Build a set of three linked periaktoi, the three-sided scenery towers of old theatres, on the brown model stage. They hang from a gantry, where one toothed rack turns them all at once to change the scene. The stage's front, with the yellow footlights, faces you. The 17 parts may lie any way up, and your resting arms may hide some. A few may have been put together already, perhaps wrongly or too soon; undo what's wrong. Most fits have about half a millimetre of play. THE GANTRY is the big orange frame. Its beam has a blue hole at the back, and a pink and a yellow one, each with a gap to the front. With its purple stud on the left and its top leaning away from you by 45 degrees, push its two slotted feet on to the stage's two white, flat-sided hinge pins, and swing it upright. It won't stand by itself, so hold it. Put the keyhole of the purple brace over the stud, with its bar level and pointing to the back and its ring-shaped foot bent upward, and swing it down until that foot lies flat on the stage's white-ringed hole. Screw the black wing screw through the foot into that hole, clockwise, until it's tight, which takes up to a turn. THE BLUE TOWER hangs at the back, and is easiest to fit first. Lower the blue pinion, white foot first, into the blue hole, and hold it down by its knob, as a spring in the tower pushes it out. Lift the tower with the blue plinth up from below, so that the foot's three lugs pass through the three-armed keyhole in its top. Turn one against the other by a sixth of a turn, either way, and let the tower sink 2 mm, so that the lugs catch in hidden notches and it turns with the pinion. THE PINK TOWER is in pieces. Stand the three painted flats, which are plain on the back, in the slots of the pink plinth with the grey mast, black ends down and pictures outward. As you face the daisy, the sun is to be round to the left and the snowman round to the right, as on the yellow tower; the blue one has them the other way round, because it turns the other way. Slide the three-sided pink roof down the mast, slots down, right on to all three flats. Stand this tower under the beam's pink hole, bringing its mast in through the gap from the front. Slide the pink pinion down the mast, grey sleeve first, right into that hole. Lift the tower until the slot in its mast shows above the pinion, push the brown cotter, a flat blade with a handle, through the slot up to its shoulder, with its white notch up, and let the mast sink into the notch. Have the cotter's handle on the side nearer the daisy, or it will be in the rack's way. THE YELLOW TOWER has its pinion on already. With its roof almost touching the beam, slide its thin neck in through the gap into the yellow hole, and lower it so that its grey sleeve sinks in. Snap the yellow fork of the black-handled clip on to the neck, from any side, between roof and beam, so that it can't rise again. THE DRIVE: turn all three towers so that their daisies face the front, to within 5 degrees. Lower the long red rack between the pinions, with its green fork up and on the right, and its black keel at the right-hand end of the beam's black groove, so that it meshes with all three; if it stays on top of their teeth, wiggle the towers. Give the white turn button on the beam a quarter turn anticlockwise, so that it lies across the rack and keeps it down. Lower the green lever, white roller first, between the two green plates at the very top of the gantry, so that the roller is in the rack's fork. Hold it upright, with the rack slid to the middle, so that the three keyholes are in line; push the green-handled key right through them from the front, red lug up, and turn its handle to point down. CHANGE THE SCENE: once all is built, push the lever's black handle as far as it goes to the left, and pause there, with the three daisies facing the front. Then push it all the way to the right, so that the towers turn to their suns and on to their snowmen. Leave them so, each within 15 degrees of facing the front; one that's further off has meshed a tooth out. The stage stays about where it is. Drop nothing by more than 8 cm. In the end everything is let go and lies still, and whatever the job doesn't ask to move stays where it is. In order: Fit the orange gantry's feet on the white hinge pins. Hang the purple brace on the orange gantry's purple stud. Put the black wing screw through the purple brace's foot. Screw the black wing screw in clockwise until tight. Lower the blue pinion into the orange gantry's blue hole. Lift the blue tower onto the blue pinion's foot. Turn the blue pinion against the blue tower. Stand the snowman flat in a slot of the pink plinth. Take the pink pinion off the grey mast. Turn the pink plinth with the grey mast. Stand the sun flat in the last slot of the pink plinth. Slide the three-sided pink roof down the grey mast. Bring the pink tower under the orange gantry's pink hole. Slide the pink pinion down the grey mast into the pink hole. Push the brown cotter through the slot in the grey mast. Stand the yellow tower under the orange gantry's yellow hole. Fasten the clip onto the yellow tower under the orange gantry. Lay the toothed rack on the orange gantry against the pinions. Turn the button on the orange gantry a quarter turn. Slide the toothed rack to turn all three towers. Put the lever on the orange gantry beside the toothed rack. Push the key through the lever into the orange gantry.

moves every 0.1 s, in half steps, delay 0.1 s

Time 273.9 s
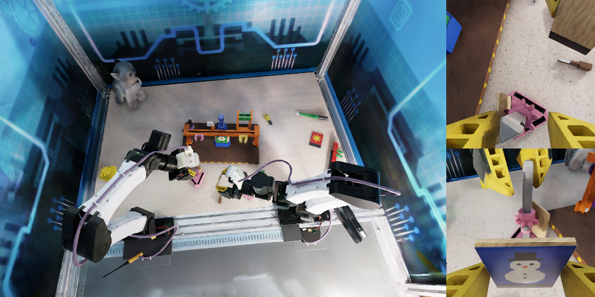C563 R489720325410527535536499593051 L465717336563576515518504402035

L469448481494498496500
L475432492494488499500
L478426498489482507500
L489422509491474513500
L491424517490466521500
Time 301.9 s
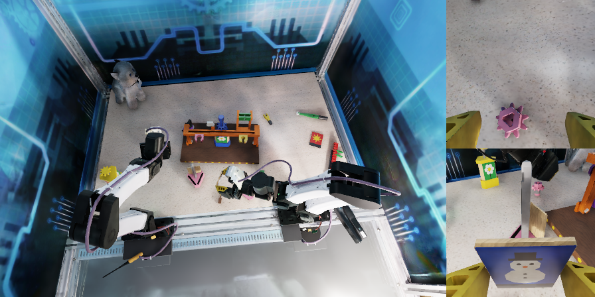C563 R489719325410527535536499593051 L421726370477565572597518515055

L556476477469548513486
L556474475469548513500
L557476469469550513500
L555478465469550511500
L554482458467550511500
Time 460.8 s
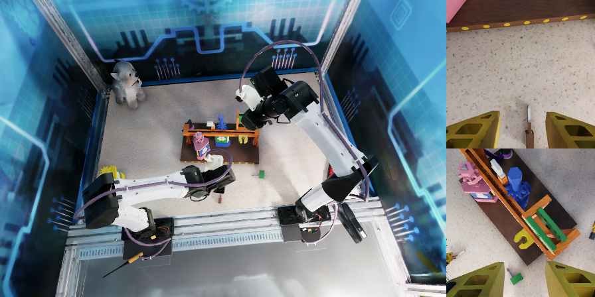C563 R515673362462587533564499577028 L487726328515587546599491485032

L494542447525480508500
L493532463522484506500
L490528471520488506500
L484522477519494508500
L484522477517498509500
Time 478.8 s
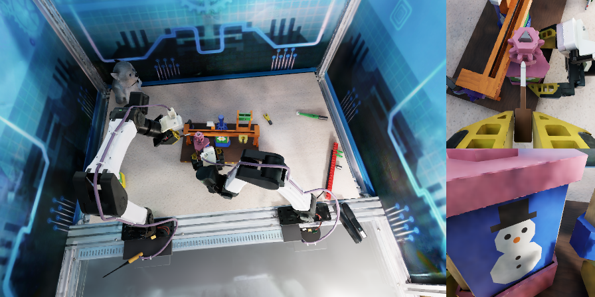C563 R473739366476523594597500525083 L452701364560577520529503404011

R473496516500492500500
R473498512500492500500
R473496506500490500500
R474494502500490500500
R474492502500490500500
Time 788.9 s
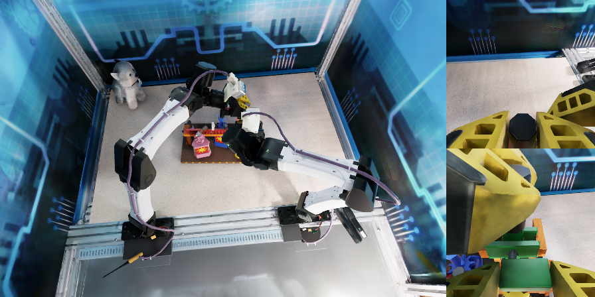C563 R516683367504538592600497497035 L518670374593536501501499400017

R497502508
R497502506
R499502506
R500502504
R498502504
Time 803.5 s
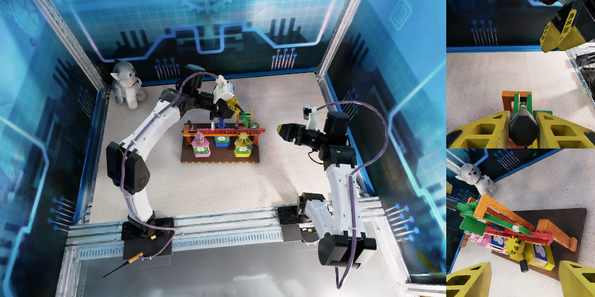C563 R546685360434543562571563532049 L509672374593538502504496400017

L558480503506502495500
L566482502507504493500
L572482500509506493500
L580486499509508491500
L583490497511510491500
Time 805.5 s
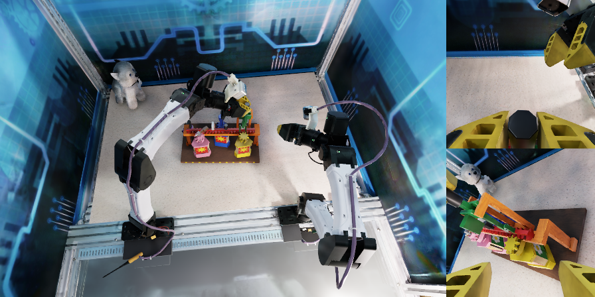C563 R546685360434543562571563532049 L519672374593537503504497400017

L532512497502506498500
L510500503
L493490507
L492490505
L492490505
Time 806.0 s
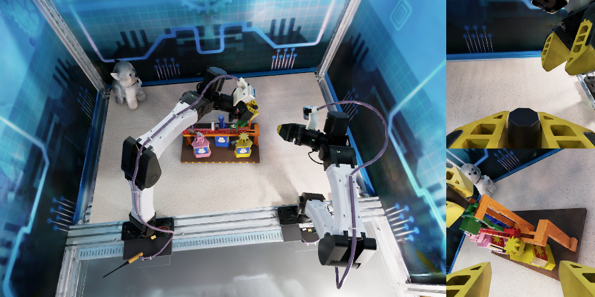C563 R546685360434543562571563532049 L525675373593537500501497400016

L494490503
L496490502
L496490502
L496490500
L496490500
L496490500
L496492500
L498492500
L498492500
L498492500502500498521
L498492500502500498521
L498492500502500498512
L498492498
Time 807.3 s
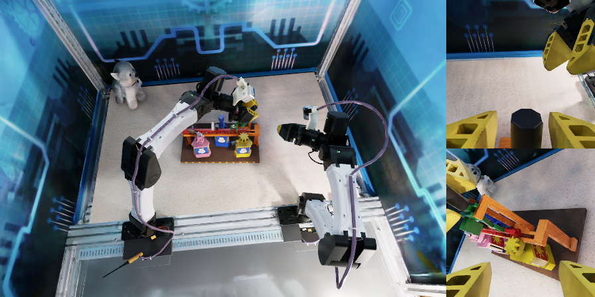C563 R546685360434543562571563532049 L525675373593537501502497400036

L500492496
L500492496
L485492493498504500500
L469494487494506503500
L455484488494506501500
L449470484496506500500
L453458484500504498500
L455446486504502496500
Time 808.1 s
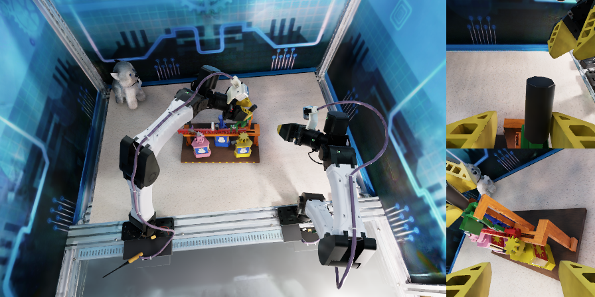C563 R546685360434543562571563532049 L519677376592540501503494400037

L447444487504496498500
L437448487504490500500
L422454477502484500500
L414462471502480502500
L414478473497478506500
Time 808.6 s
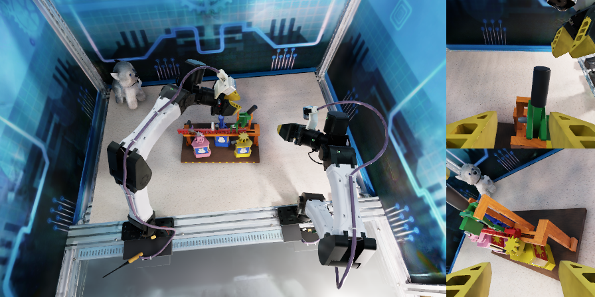C563 R546685360434543562571563532049 L508668377592539509511497401037

L414488475497476506500
L414502473494474505500
L410510468491472507500
L438506475492480505500
L440506471494480503500
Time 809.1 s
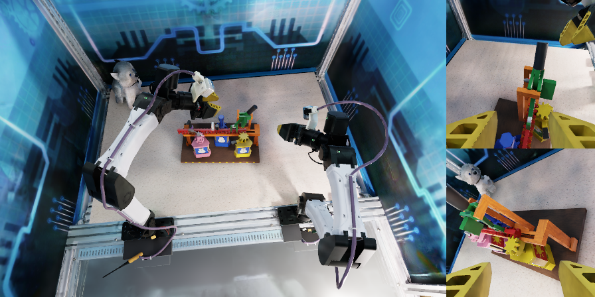C563 R546685360434543562571563532049 L490664374588541524527500404037

L435516464492478503500
L421522461490474503500
L438510469494480501500
L451508468496482502500
L459518468494486501500
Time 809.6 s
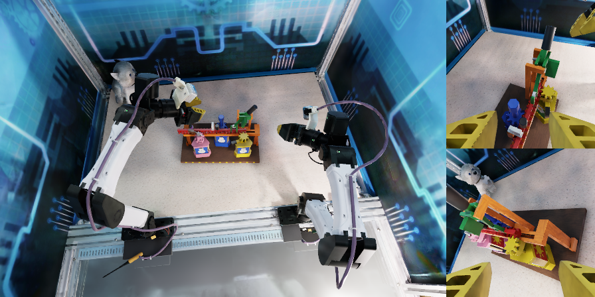C563 R546685360434543562571563532049 L477663369584541536539502408037

L459526468492484501500
L462520471492486501500
L470518473494488499500
L476518478494490499500
L480522480492492499500
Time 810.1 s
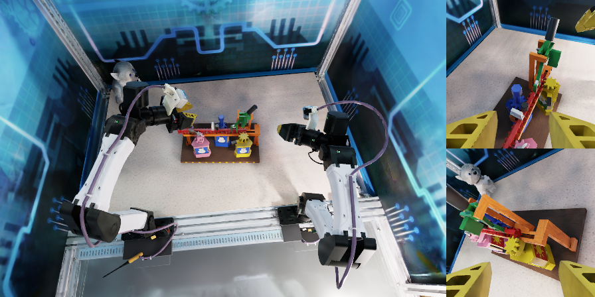C563 R546685360434543562571563532049 L470663365580541543546502411037

L481520482492492499500
L481520482494492501500
L482520480494492501500
L483518483494494499500
L487520485492496499500
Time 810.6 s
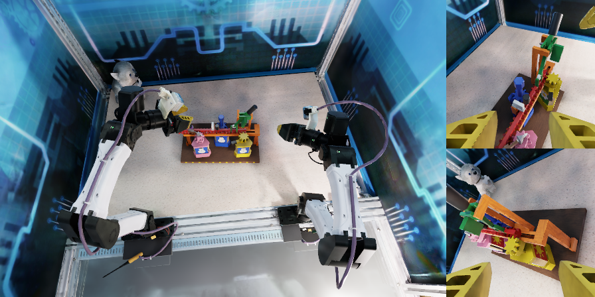C563 R546685360434543562571563532049 L467664363578541547550503413037

L493520487492496499500
L497520488492498499500
L499520486492498499500
L499518486492498499500
L499518488492498499500
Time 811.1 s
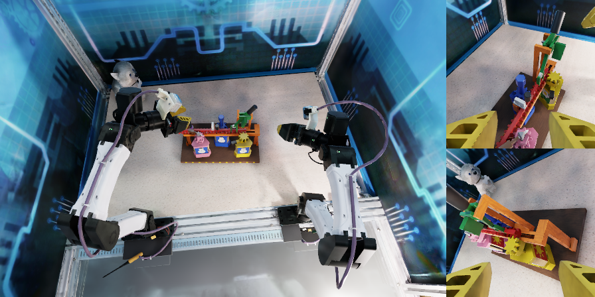C563 R546685360434543562571563532049 L466664363578541547551503414037

L499512490
L501508494
L500506496
L502504496
hold
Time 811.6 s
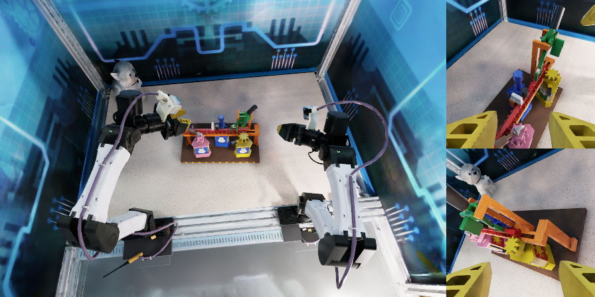C563 R546685360434543562571563532049 L465666362577542547552500415037

hold
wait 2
R517520511492514495500
R536538521483528491500
R531540519477540484500
R517536511474548480500
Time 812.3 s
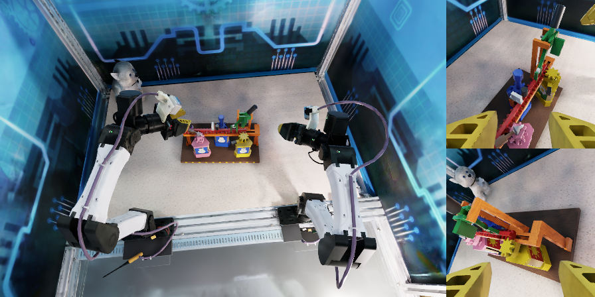C563 R548686361439546565574562525049 L465666362577543547552500415037

R498518498476550476500
R497500492480556472500
R499482488491562465500
R501478486499566460500
R497484488508556455500
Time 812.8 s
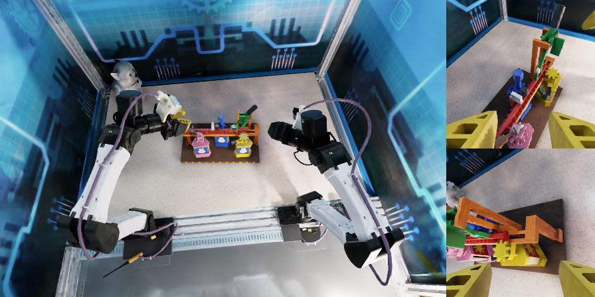C563 R539685359458559569585553507049 L465666362577543547552500415037

R501490492516550449500
R502492496523540448500
R500484498528530448500
R494476499534524453500
R486468497540518455500
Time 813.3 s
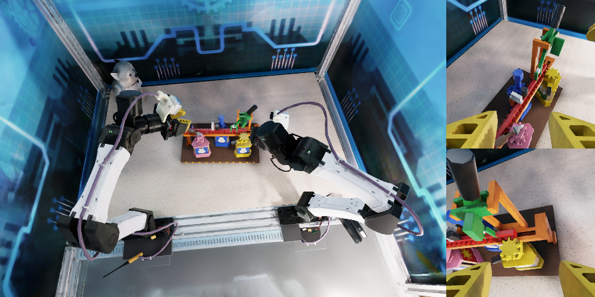C563 R527683355481561577596529500049 L465666362577543547552500415037

R470468495537508465500
R460470499536502473500
R452470500534498481500
R460470503529498486500
R459494513523494486500
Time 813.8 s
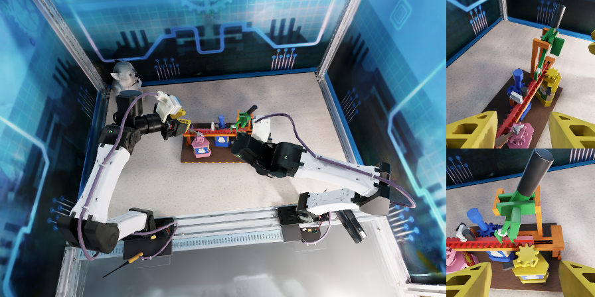C563 R515680353487549586599514507049 L465666362577543547552500415037

R458516521519490484500
R462528521518490481500
R489546531512498477500
R513544537508504479500
R529540541506510480500
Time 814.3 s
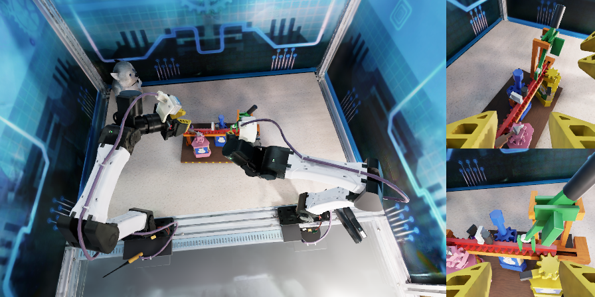C563 R508683356483543589599509514049 L465666362577543547552500415037

R527538534504508482500
R522538526502506482500
R518536522499504484500
R514534519499502484500
R513532517499502486500
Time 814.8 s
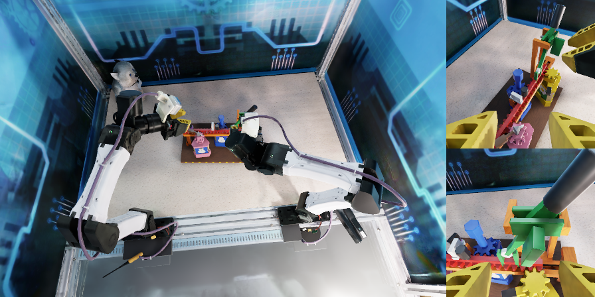C563 R511685363490542590599506509049 L465666362577543547552500415037

R513532515499502486500
R513534515497502486500
R515534515497502486500
R513532509497502486500
R510530503497500486500
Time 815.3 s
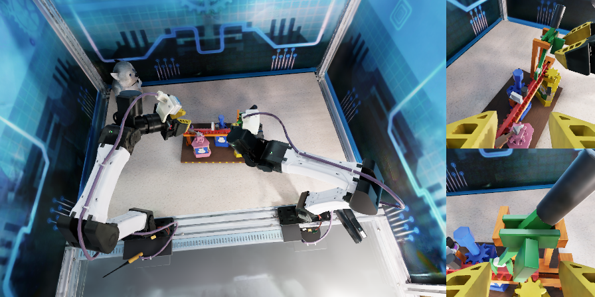C563 R513686366492542590600505507049 L465666362577543547552500415037

R508530501497500488500
R508530499497500488500
R510528499499500488500
R510530499499500486500
R508524501499502488500
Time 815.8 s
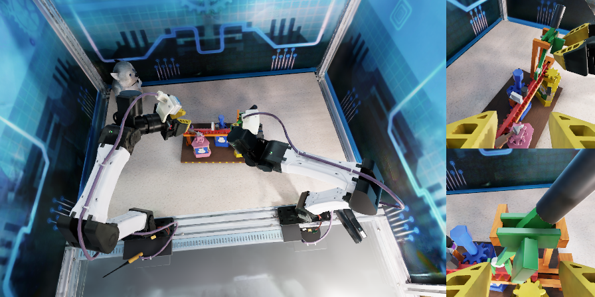C563 R513688366492543590600503508049 L465666362577543547552500415037

R506510501501502494500
R506500501
R506496501
R506496501
R506496501
R506496501
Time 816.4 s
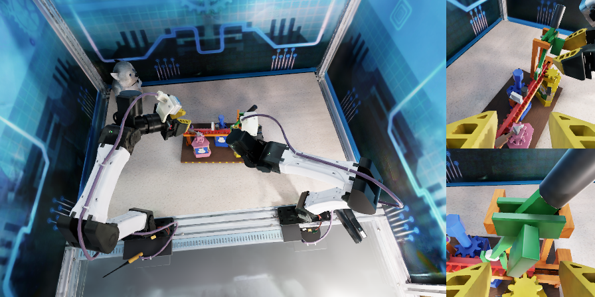C563 R513691366493544590600499508049 L465666362577543547552500415037

R504496500
R502494500
R502496500
R500496500
hold
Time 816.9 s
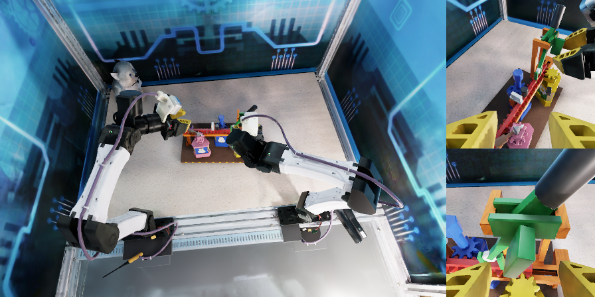C563 R514691366494543590600498507049 L465666362577543547552500415037

R504498500500500500500
R506500501498498498500
R510500501
R512500501
R512498499
R512498499
R510498499
R510500499498496502500
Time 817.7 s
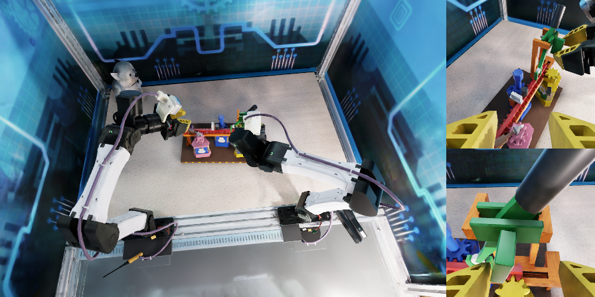C563 R517690367496543590600497506049 L465666362577543547552500415037

hold
R498502496498494504500
R492500495498494504500
R492502495498494504500
R492500497498494504500
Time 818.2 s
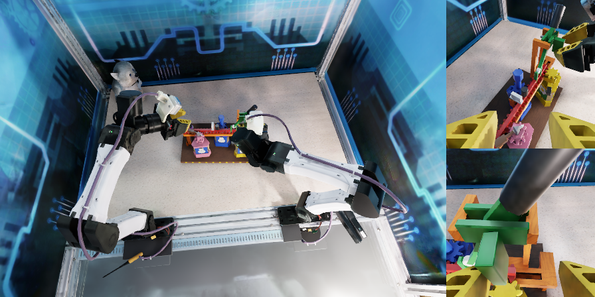C563 R519690367497542591600497505049 L465666362577543547552500415037

R492500497498494504500
R492500497498496502500
R494502497
R496502498
hold
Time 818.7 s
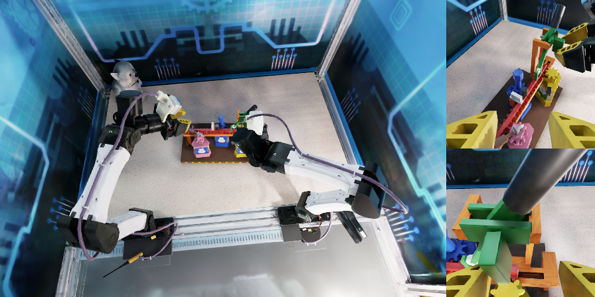C563 R518690367495543590600498506049 L465666362577543547552500415037

hold
hold
hold
R505506490498506498500
R512512481497512494500
R503504466497506494500
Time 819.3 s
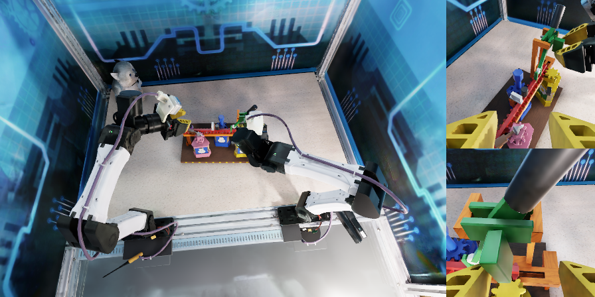C563 R518691367495543590600498507049 L465666362577543547552500415037

R490492453501498494500
R468482451501482492500
R454476452499470492500
R489482459499462494500
R523490460494452496500
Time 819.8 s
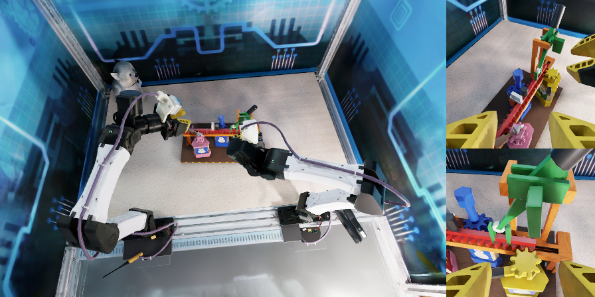C563 R513692358487546588598495518049 L465666362577543547552500415037

R559492465496448498500
R568492474496444498500
R542494483498454496500
R533498495500460496500
R534504507500466496500
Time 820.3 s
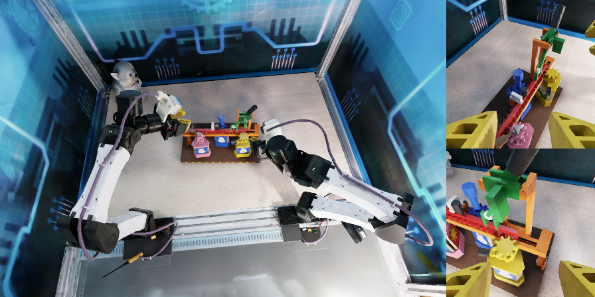C563 R527686353464545582591499540049 L465666362577543547552500415037

R549506518502472498500
R537496513506472503500
R520492504506472503500
R506494501502474502500
R506494503502480502500
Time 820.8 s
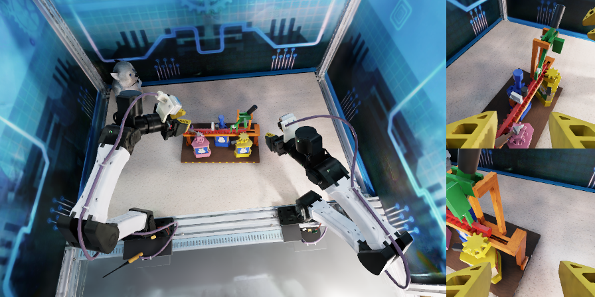C563 R540687358460544580589498545049 L465666362577543547552500415037

R504494502502484502500
R504492500502486502500
R502492500502490500500
R504490500502492500500
R504490500502492500500
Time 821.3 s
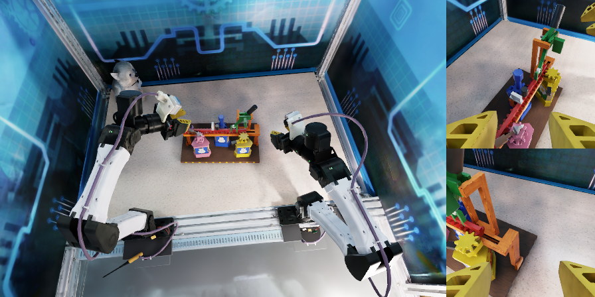C563 R543686360458544579588499548049 L465666362577543547552500415037

R508490501502494502500
R506488501502494502500
R500488500502492502500
R494488497502492500500
R492488497502492500500
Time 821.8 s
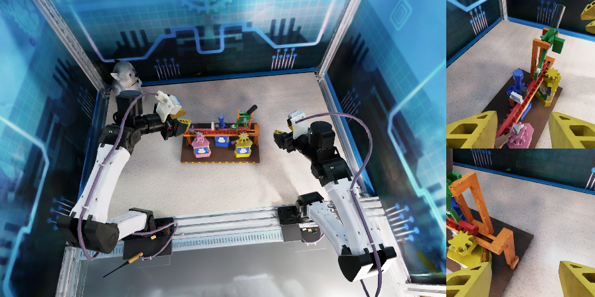C563 R546686361458544579588499548049 L465666362577543547552500415037

R492488497502494500500
R492488497
R492488497
R494486497
R494486499
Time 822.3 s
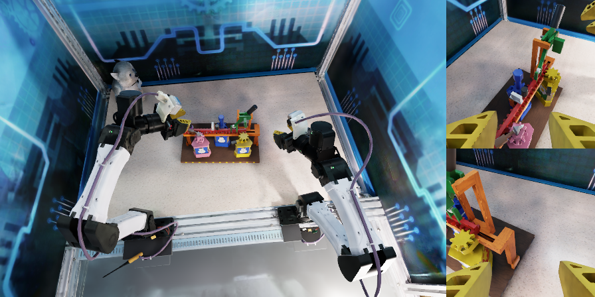C563 R546686360457544579587499549049 L465666362577543547552500415037

R496488500
R498496500
hold
hold
hold
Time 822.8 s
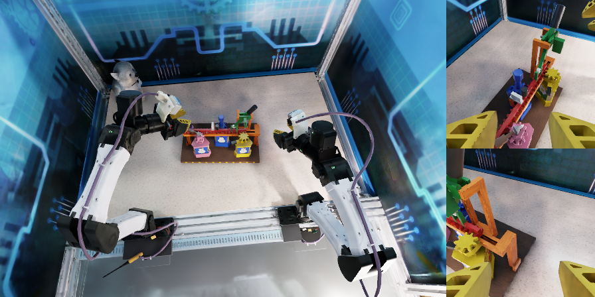C563 R545685360455543579587498550049 L465666362577543547552500415037

hold
hold
hold
hold
hold
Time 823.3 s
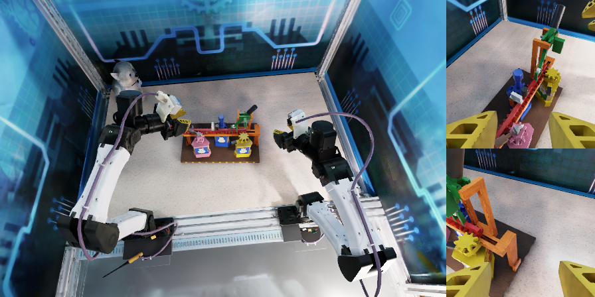C563 R545685360455543579587498550049 L465666362577543547552500415037

hold
hold
hold
hold
hold
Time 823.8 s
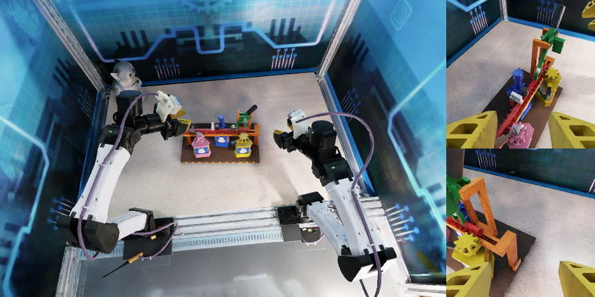C563 R545685360455543579587498550049 L465666362577543547552500415037

done
